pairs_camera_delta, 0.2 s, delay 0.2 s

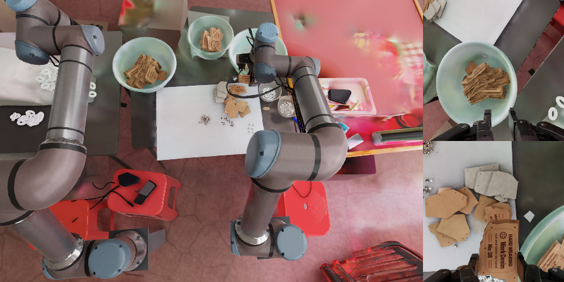R 183 -287 1122, -3 27 96, -3 -96 27, 51. L -441 -352 928, 19 7 98, -74 67 9, 25. Camera 1108, 4 -30 -95

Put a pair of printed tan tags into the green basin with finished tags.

R: position x=+14 y=-53 z=-16 rotation rx=+0.7 ry=-1.4 rz=-8.7 grip=-10 | L: rotation rx=+0.0 ry=+0.1 rz=+0.0
